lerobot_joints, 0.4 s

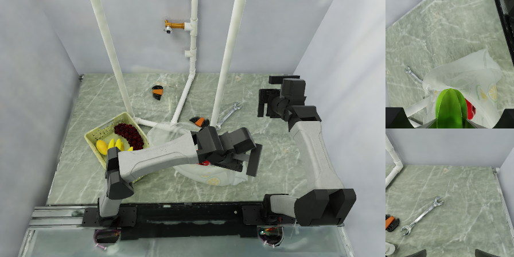R joints 1 72 72 -41 0 -1, 337 -303 233, 75 1 -66, 2 -100 1, 74. L joints -76 112 120 -68 -14 37, 168 -106 231, 35 -41 -84, -86 23 -46, 41. Camera -177 18 953, 52 -3 -86, -2 -100 3
{"right_j1.pos": 0.6, "right_j2.pos": 71.8, "right_j3.pos": 71.8, "right_j4.pos": -41.2, "right_j5.pos": 0.1, "right_j6.pos": -0.9, "right_grip.pos": 100, "left_j1.pos": -76.4, "left_j2.pos": 112.5, "left_j3.pos": 119.7, "left_j4.pos": -67.6, "left_j5.pos": -13.9, "left_j6.pos": 36.5, "left_grip.pos": 55}

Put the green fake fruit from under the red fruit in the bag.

{"right_j1.pos": 0.6, "right_j2.pos": 71.8, "right_j3.pos": 71.8, "right_j4.pos": -41.2, "right_j5.pos": 0.1, "right_j6.pos": -0.9, "right_grip.pos": 100, "left_j1.pos": -70.2, "left_j2.pos": 103.3, "left_j3.pos": 97.1, "left_j4.pos": -49.0, "left_j5.pos": -10.3, "left_j6.pos": 43.4, "left_grip.pos": 48}
